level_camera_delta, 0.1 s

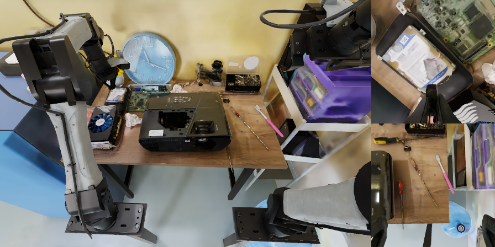R 280 223 347, 2 87 49, 100 0 -4, 98. L -319 434 558, -2 100 10, 72 8 -69, 11. Camera 548, -2 78 63, 100 2 0

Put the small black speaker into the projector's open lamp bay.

R500500500 L534458477504491499489
